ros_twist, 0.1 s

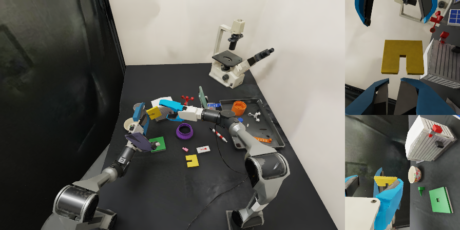R 452 45 249, 45 86 -25, -2 -27 -96, 91. L 439 131 211, 92 -37 11, -1 -30 -95, 63. Camera -112 -6 858, 66 1 -75, 1 -100 -1

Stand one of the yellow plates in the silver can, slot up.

right_twist: {linear: {x: -0.017, y: -0.027, z: 0.004}, angular: {x: 0.00, y: 0.00, z: 0.00}}
right_gripper: {position: 0.092}
left_twist: {linear: {x: 0.000, y: 0.000, z: 0.000}, angular: {x: 0.00, y: 0.00, z: 0.00}}
left_gripper: {position: 0.055}
